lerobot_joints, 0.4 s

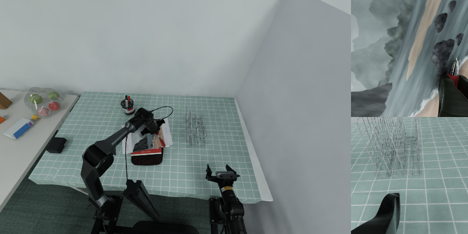R joints 4 1 2 10 20 -2, 176 -277 125, 93 8 -35, 5 -99 -10, 100. L joints -32 106 -96 2 68 -64, 367 70 146, 22 -15 -96, 49 -84 24, 10. Camera -113 -39 904, 62 0 -79, 3 -100 3
{"right_j1.pos": 3.5, "right_j2.pos": 0.8, "right_j3.pos": 1.8, "right_j4.pos": 9.9, "right_j5.pos": 20.4, "right_j6.pos": -1.7, "right_grip.pos": 100, "left_j1.pos": -32.2, "left_j2.pos": 106.1, "left_j3.pos": -95.8, "left_j4.pos": 2.2, "left_j5.pos": 68.2, "left_j6.pos": -64.0, "left_grip.pos": 10}

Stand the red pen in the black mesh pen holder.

{"right_j1.pos": 3.5, "right_j2.pos": 0.8, "right_j3.pos": 1.8, "right_j4.pos": 9.9, "right_j5.pos": 20.4, "right_j6.pos": -1.7, "right_grip.pos": 100, "left_j1.pos": -27.0, "left_j2.pos": 103.5, "left_j3.pos": -99.5, "left_j4.pos": 5.2, "left_j5.pos": 64.6, "left_j6.pos": -56.3, "left_grip.pos": 0}
